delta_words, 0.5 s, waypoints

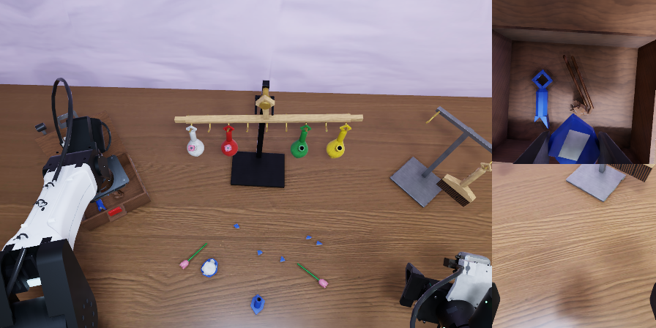R 360 665 131, 16 63 76, 98 0 -21, 96. L -307 747 348, -22 92 32, 84 2 54, 34. Camera 849, 2 88 47, 100 -2 0

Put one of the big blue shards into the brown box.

R tipaway 0 L left 12 down 39 away 26 tipaway 3 cw 3 tipleft 1 close 34
